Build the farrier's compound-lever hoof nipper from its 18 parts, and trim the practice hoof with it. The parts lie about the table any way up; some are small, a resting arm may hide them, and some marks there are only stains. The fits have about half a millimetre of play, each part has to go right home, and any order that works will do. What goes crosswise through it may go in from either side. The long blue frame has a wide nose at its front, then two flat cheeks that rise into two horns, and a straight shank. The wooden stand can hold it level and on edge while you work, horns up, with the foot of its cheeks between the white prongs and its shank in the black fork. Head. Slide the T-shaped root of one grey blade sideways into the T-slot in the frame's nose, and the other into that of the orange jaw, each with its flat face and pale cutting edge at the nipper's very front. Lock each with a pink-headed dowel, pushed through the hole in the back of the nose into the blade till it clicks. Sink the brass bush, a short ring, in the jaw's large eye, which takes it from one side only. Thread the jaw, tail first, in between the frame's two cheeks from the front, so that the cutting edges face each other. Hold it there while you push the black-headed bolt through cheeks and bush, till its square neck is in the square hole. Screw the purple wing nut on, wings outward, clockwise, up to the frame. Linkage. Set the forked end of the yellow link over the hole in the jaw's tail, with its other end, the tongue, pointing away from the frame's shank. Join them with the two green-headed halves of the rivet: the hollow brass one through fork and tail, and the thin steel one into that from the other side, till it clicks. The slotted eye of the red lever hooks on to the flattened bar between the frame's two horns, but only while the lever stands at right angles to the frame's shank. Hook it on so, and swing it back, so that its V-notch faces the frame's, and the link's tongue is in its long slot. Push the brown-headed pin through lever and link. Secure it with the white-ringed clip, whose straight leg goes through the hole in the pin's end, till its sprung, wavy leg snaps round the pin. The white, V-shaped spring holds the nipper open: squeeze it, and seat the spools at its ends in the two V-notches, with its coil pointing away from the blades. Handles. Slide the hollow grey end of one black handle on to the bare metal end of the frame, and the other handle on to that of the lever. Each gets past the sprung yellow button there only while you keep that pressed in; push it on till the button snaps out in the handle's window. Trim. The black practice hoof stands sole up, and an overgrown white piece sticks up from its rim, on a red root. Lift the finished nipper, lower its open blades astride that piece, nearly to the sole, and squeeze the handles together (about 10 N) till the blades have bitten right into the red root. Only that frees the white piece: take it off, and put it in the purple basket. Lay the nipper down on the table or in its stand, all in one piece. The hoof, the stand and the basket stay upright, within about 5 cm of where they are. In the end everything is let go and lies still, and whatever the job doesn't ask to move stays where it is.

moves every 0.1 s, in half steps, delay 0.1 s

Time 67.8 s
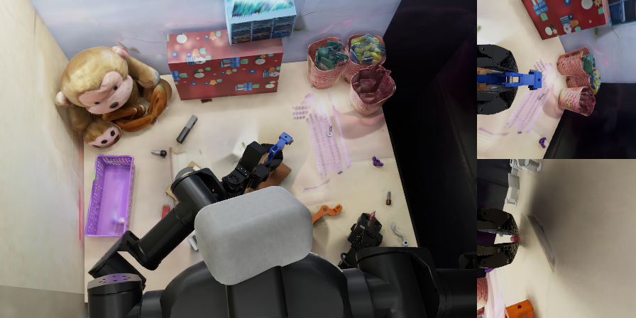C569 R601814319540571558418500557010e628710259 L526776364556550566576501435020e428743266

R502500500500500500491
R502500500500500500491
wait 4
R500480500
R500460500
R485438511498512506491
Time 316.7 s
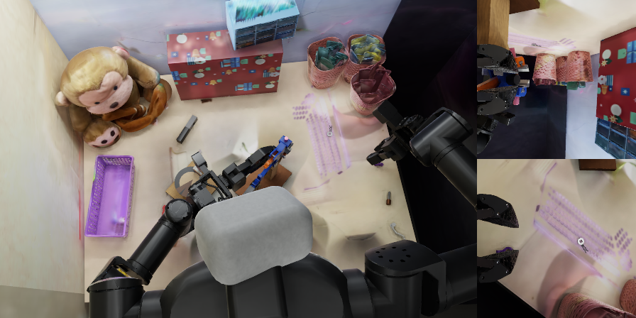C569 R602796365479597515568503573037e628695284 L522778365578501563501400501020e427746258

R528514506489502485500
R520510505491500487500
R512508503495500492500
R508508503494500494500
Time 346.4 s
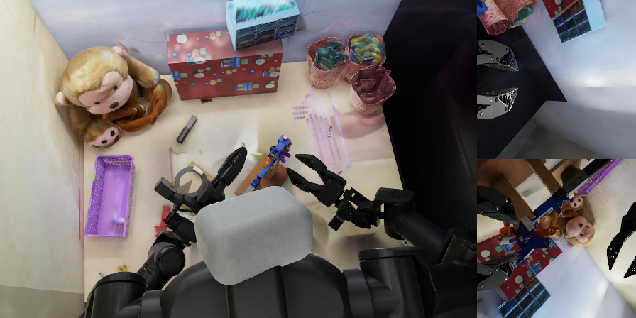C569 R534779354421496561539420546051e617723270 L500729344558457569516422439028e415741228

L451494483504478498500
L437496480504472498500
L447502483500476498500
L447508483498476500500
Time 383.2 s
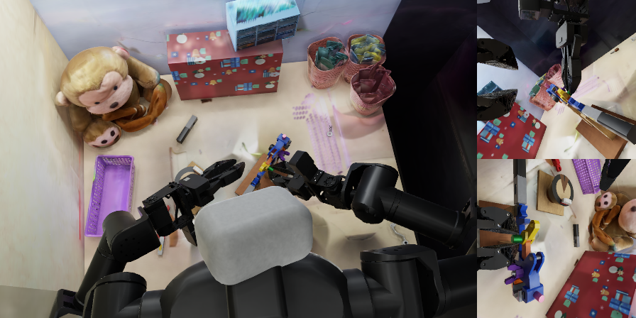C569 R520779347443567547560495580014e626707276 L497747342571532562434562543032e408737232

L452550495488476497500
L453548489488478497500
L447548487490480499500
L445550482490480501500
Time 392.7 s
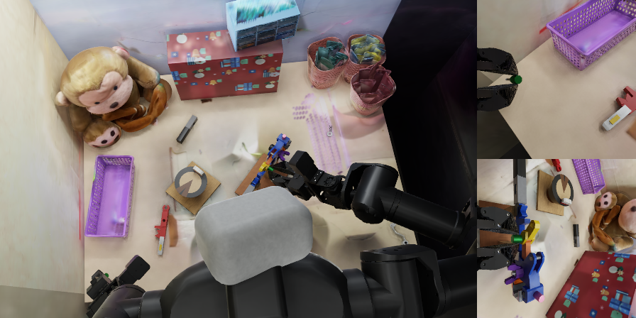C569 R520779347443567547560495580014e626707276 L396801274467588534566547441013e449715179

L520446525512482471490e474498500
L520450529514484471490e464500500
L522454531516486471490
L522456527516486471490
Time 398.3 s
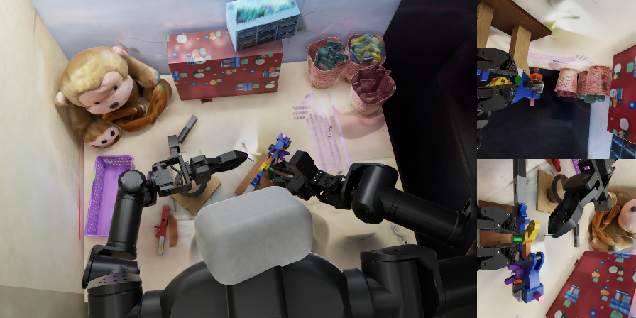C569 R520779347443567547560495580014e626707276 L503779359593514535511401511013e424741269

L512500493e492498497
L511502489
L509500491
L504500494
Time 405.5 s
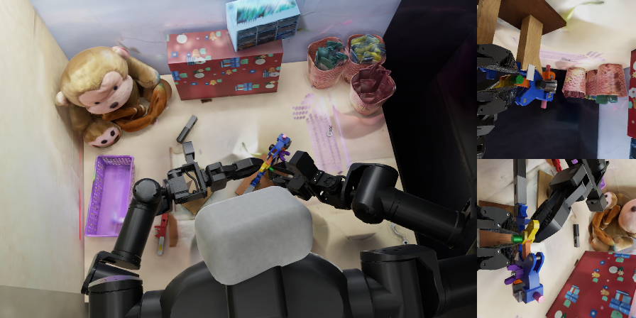C569 R520779347443567547560495580014e626707276 L515779353593515535512401510021e425743264

L492500507
L492500507
L494502506500498500479
L494502506500498500479
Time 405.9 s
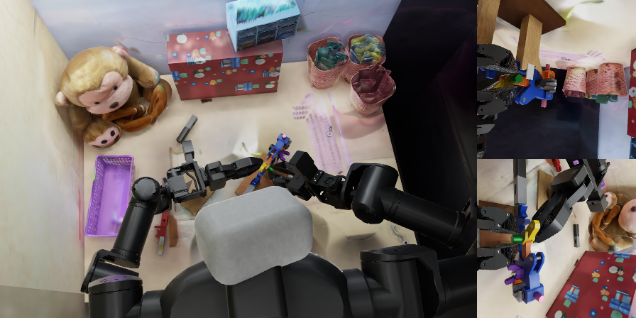C569 R520779347443567547560495580014e626707276 L514778354593514534512401510017e424743264

L496502506500498500486
L496502506500498502487
L496502504500500502487
L496500504
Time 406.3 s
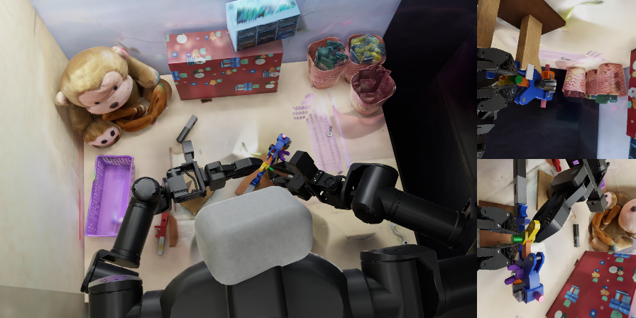C569 R520779347443567547560495580014e626707276 L514778354593514534511401510013e424743265

L496500504
hold
hold
L500500502500500500514
L500500500500500500507
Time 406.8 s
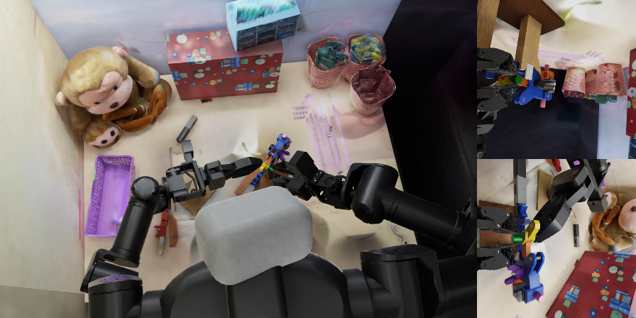C569 R520779347443567547560495580014e626707276 L514778354593515534512401510014e424743265

L500500500500500500505
hold
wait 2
L498500504
L494500506
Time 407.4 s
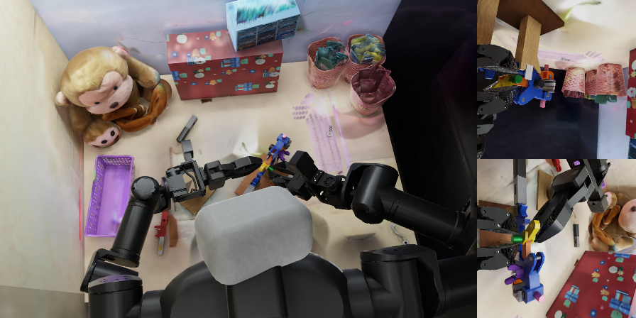C569 R520779347443567547560495580014e626707276 L514779354593515534512401510020e424743265

L494500506
L496500502500500500480
L500500500500500500480
L500500500500500500487
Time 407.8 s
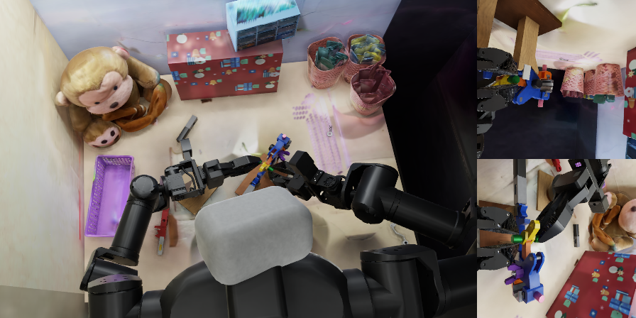C569 R520779347443567547560495580014e626707276 L513778355593515534512401510013e424742266

L500500500500500500487
L500500500500500500487
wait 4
L504500496
L508500495
L508500495
L510500493
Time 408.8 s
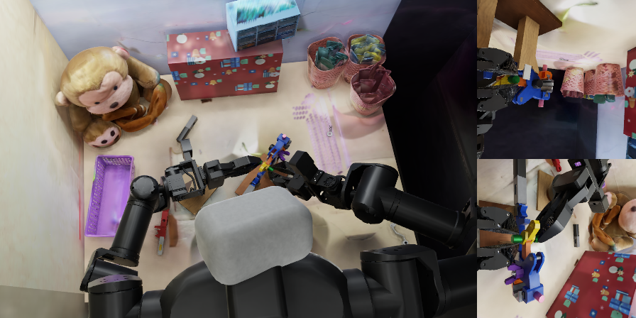C569 R520779347443567547560495580014e626707276 L513778355593515535512401510013e424743265

L511500491
L513500491
L511500491
L510500493
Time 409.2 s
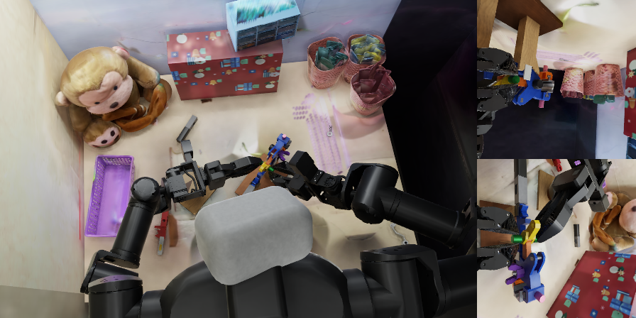C569 R520779347443567547560495580014e626707276 L513779355592515535512401510013e424743264

L500500500500500500490
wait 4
L502500498498500502490
L502500498494500504490
L502500498496500504490
L502498496
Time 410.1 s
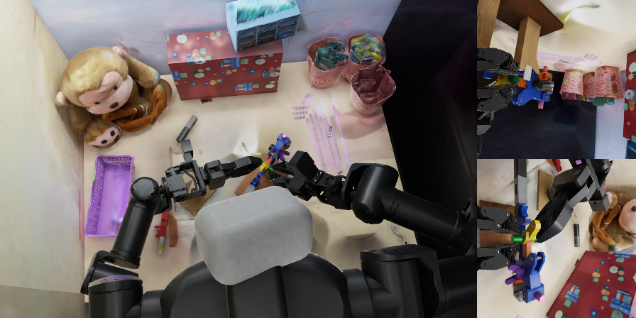C569 R520779347443567547560495580014e626707276 L513779355592517535514402512013e424743264

L502500496500500498490
L502500496504500496490
L504502494506502494490
L504502494506502494490
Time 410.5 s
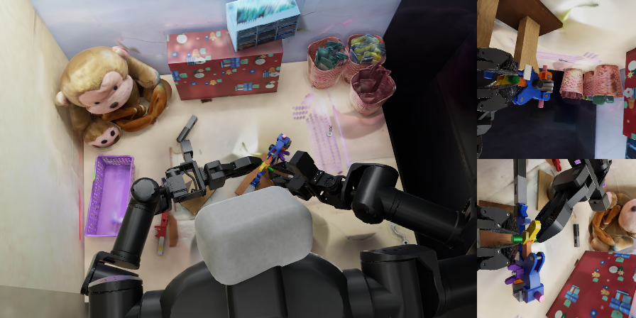C569 R520779347443567547560495580014e626707276 L513778355592515536513401510013e424743264

L504504496
L504502498502500498490
L504502498500500500490
L504500498496500502490e492496501
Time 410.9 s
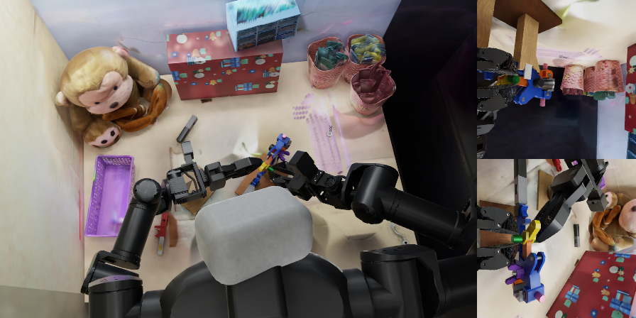C569 R520779347443567547560495580014e626707276 L514779354593512536510401507013e424743264

L504500496494500504490e490496501
L504500496496502504490
L502500496
L502500496
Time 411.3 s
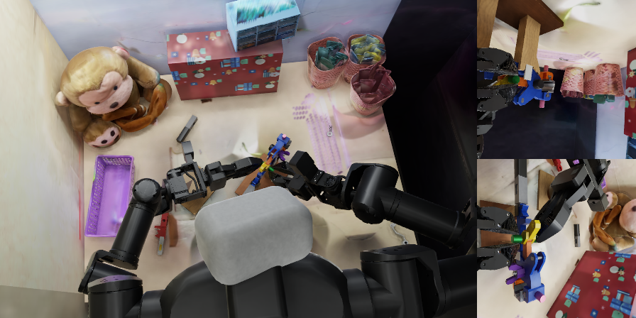C569 R520779347443567547560495580014e626707276 L514779354592515536512401510013e423743264

L502500496
L504500496
L500500500
L500500500
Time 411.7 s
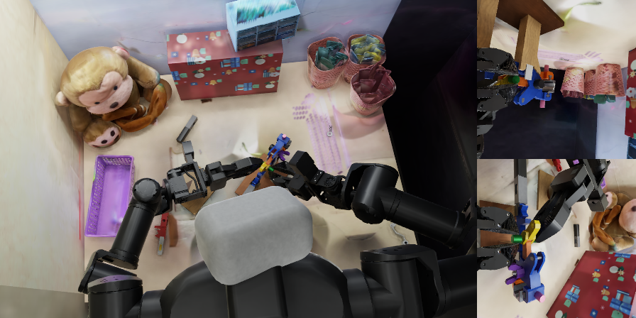C569 R520779347443567547560495580014e626707276 L514779354592515535512401510013e423743264

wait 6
L502500498
L504500496
L504500496
L504500498
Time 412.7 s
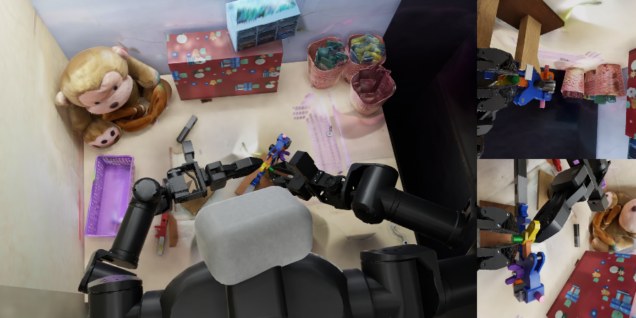C569 R520779347443567547560495580014e626707276 L514779354592515535512401510013e423743264

L500500500
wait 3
L500500500500500500514
L500500500500500500514
L500500500500500500512
L498500504500498500505
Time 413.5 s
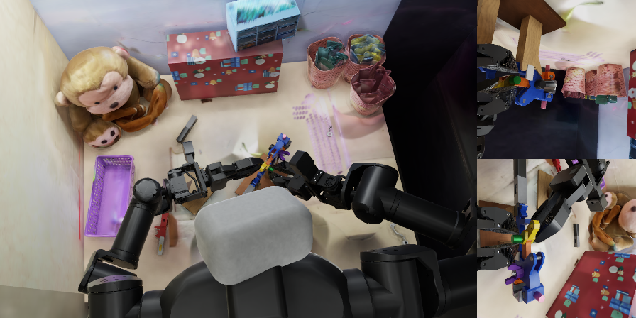C569 R520779347443567548560495580014e626707276 L515779354593515535512401510023e423743264

hold
hold
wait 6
L492498495
L486496493
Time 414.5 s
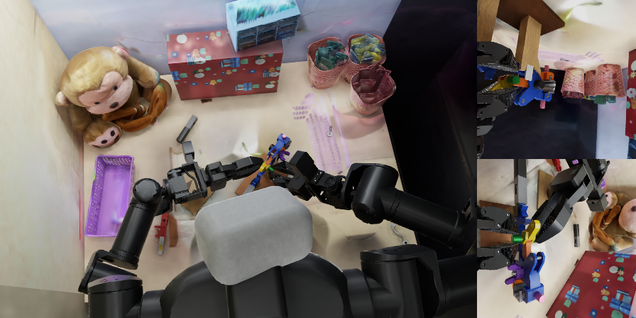C569 R520779347443567547560495580014e626707276 L514779354592515536512401510026e423743264

L482498493
L484500495
L486500495
L488500495
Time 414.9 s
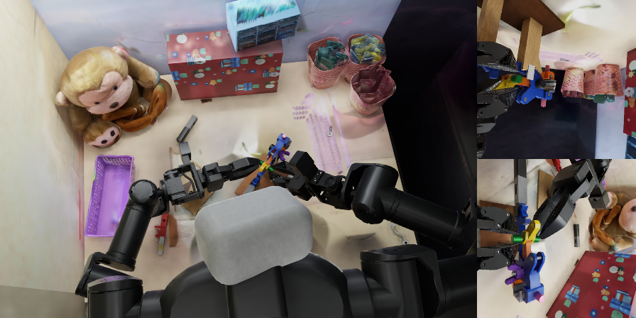C569 R520779347443567547560495580014e626707276 L512778353592515536512401510026e421743262

L486500493
L488498493
L492500495
L496500498
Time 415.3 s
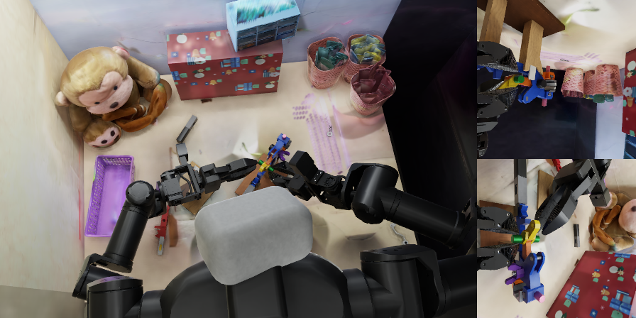C569 R520779347443567547560495580014e626707276 L510778352592515536512401510026e420742262

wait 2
L504502502
L510504505
L514504505
L514502505
L512502505
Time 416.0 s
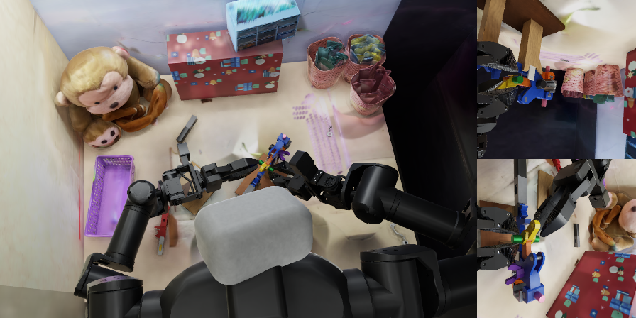C569 R520779347443567547560495580014e626707276 L511778353592515536512401510026e421742262

L510502507
L512504505
L510502505
L506500502500502500474
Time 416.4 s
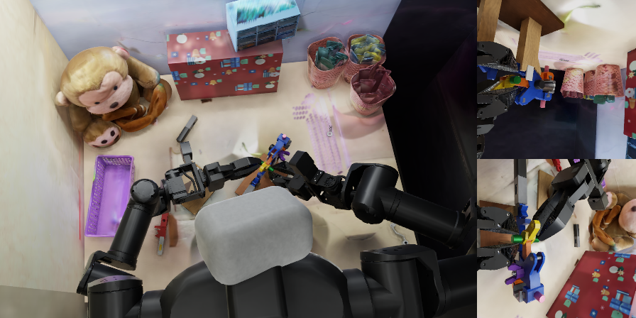C569 R520779347443567547560495580014e626707276 L513779354592515536512401510026e422743263

L502500502500500500474
L502502500500500500482
L502502500500500500487
L502500500500500500487
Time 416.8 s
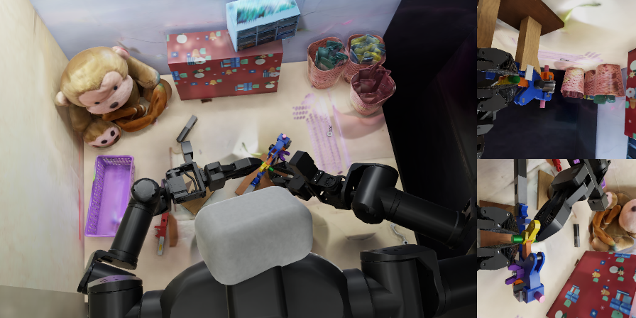C569 R520779347443567547560495580014e626707276 L514779354592515535512401510013e423743264

L502502500500500500487
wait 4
R498500502 L502500498
L504500496
R496498502 L504500496
R494498504 L506500494
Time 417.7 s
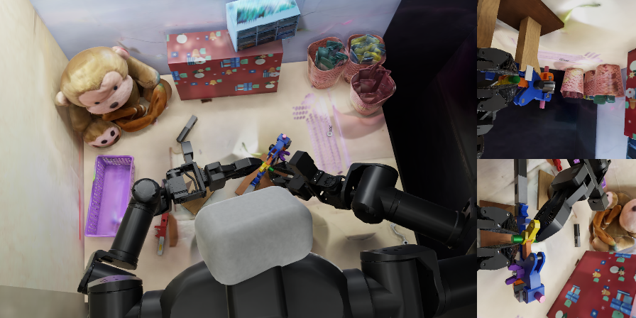C569 R520779347443567547560495580014e626707276 L514779354592515536512401510013e423743264

R494498504 L506498494
R494498504 L508498493
R494496502 L508498493
R496496502 L507496492
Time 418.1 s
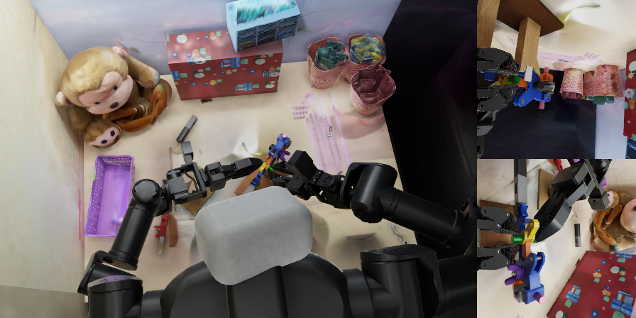C569 R520780348444568547560495580014e625708276 L514779354592516536513401510013e423743263

R496496502 L507496492
R494496502 L507496492
R496496502 L507496492
R496496502 L507496492
R496496502 L507498492
R496496502 L507498492
R496496502 L507496492
R496496502 L507496492
R496496500 L504496494
R498496500 L500496498
R500496498 L498496500
R500496498 L498498500
R502498496 L496500500
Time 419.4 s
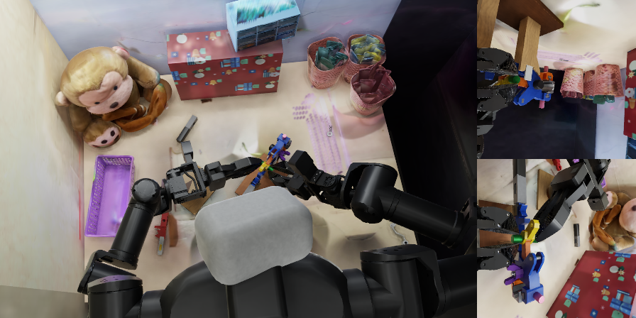C569 R520779348443567548560495579014e626708276 L514779354592515536512401510013e423743264

L496500502
L496500502
L496502502
L496502502
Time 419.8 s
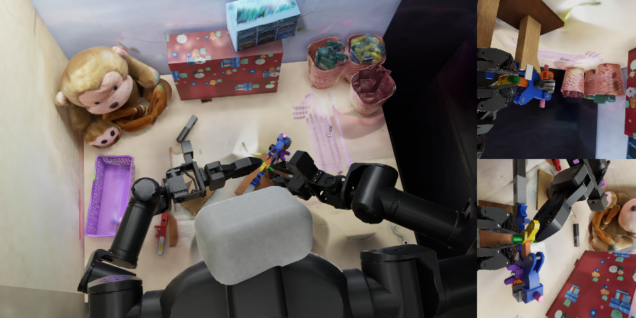C569 R520779347443567548560495580014e626707276 L514778354593514535512401510013e423743264

L496502502
L496502502
L496502502
L496502502
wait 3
R498502502 L500502500
R496502504 L502502498
R496502502 L500502498500500502514
L500500498500500500514
L500498500500500500512
L502496498500500498505
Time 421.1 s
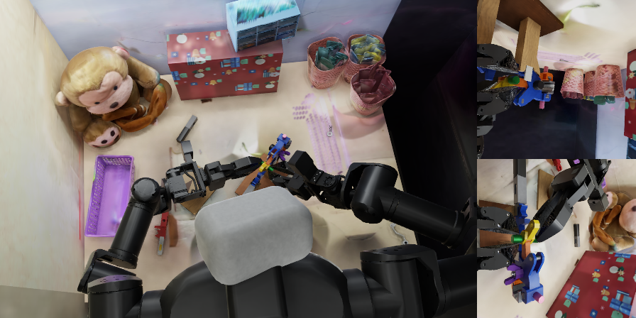C569 R520779347443567547560495580014e626708276 L513779354592516535513401510023e423743264

L502496498
L502496498
hold
hold
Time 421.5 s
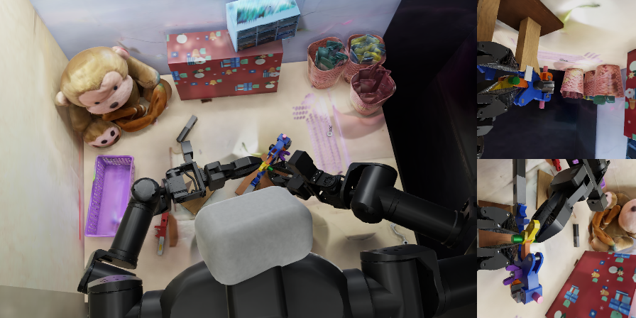C569 R519779348443567548560495580014e626708276 L513779354592515535512401510026e422743264

L500498498
L496498498
L488498495
L482498493
L482498495
L486498495
L488498495
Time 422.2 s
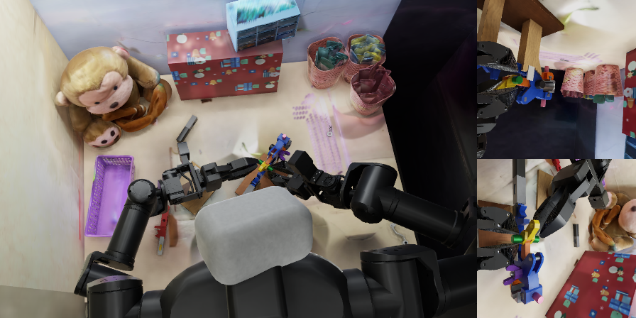C569 R519779348443567548560495580014e625708276 L511778353592515535512401510026e421742263

L488498495
L488498495
L488498497
L492500497
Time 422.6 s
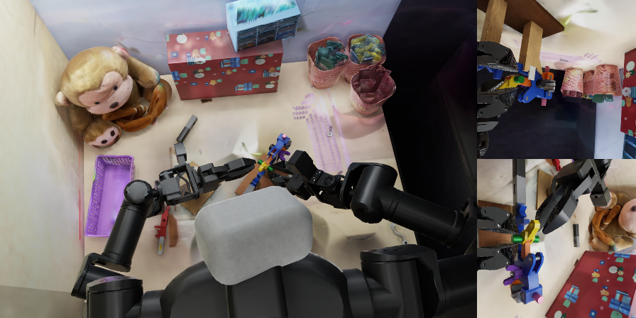C569 R519779348443567548560495580014e625708276 L509778352592515535512401510026e420742262

hold
hold
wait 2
R500496500
R500490502
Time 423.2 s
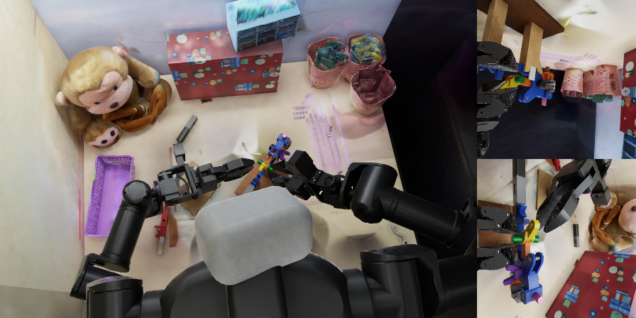C569 R519779348443567548560495580014e626708276 L508778352592515535512401510026e419742262

R502488502
R502484502
R502484504
R502486504
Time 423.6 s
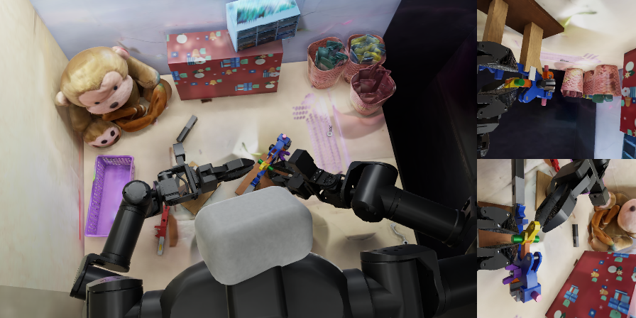C569 R519777348443567547560495580014e626707277 L508778352592515535512401510026e419742262

R502486504
R504484504
R504484506
R502490504
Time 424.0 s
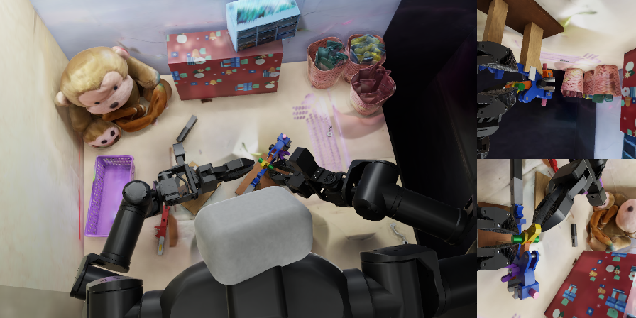C569 R519775348443567547560495580014e626706277 L508778352592515535512401510026e419742262

R502494504
R502494504
R502494504
R502496504
R502496504
R502496502
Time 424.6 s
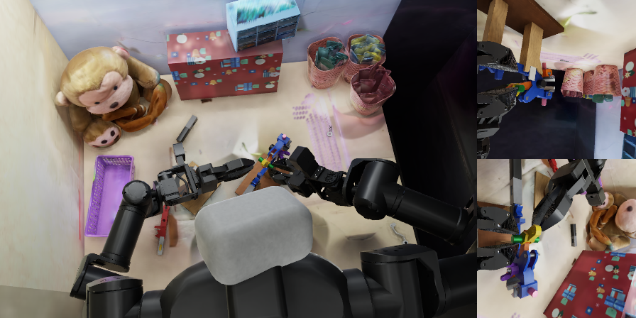C569 R520775348443567547560495580014e626706277 L508778352592515535512401510026e419742262

hold
hold
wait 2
R500500500500500500514
R500500500500500500511
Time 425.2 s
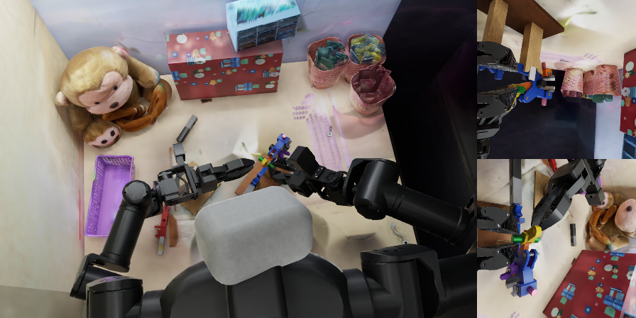C569 R520774348443567547560495580014e626705277 L508778352592515535512401510026e419742262

R500500500500500500509
hold
hold
hold
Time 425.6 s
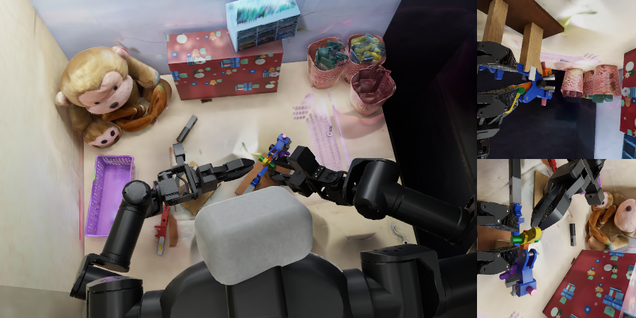C569 R520774348443567547560495580023e627704277 L508778352592515535512401510026e419742262

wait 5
R515484489
R530468476
R544464499492496495513
R553472523483490491513
R549468545487492491510
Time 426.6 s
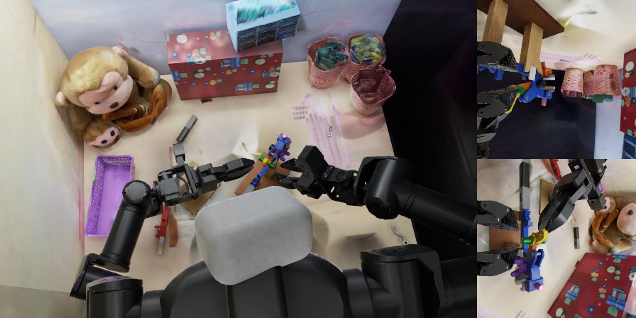C569 R526770345443571541557499582029e630697276 L508778352592515535512401510026e419742262

R547488553491496489500
R547512551487496489500
R549522555485496489500
R533514540492498493500
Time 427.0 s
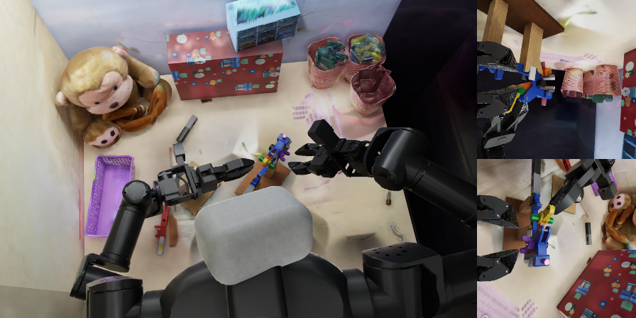C569 R536770354447580530553503585035e628696281 L508778352592515535512401510026e419742262

R530516538495500492500
R538530537489498487500
R545532549489498485500
R528518534493500492500
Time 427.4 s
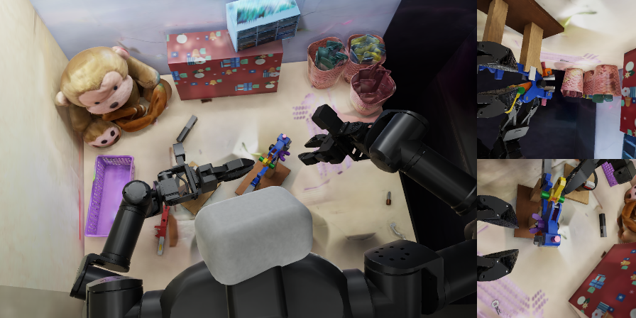C569 R544775361454585524552505585035e625699287 L508778352592515535512401510026e419742262

R528522532495500492500
R538532537493500486500
R547540543491502483500
R526522532495500490500
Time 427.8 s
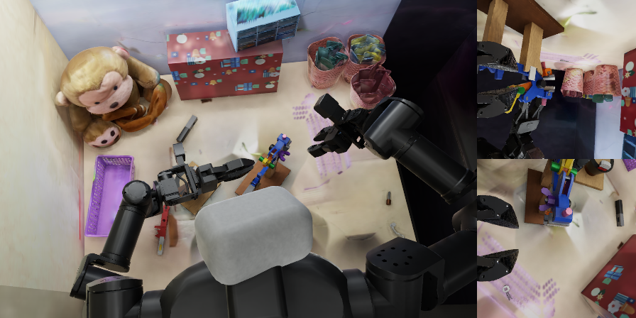C569 R552781369462590519552504585035e620701293 L508778352592515535512401510026e419742262

R530526530497502488500
R536534536497502484500e472514526
R543542541495502482500
R524528526497502490500
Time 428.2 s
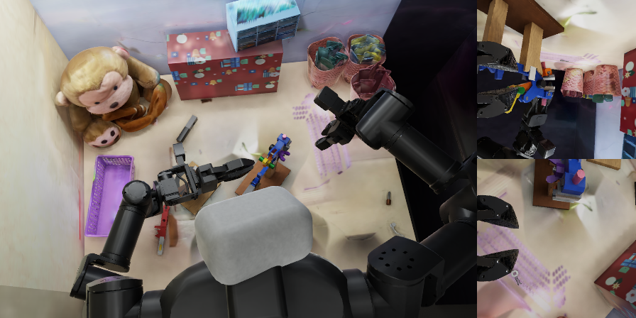C569 R560787376472594517554501584035e615703299 L508778352592515535512401510026e419742262

R528528528499502488500
R536534534501502484500
R534538534501504482500
R526530526501502486500
